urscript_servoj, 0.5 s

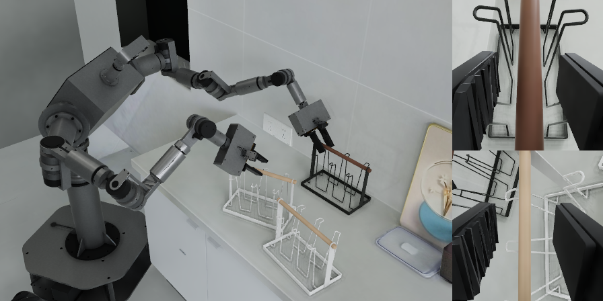R joints 36 46 38 -83 64 79 75, 598 -108 230, 56 44 -70, -11 -79 -60, 38. L joints -53 96 -141 -29 44 75 21, 767 166 173, 62 -32 -72, -48 -87 -3, 38. Camera 956 -1411 1213, -28 78 -56, 94 34 0
servoj([0.6354, 0.8107, 0.6552, -1.4458, 1.1098, 1.3772, 1.3148]) # right
rq_move(122) # right
servoj([-0.9214, 1.6746, -2.4532, -0.5027, 0.7623, 1.3136, 0.3633]) # left
rq_move(120) # left

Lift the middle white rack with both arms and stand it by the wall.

servoj([-0.9263, 1.7189, -2.4388, -0.6413, 0.7574, 1.4186, 0.4129]) # left
rq_move(122) # left
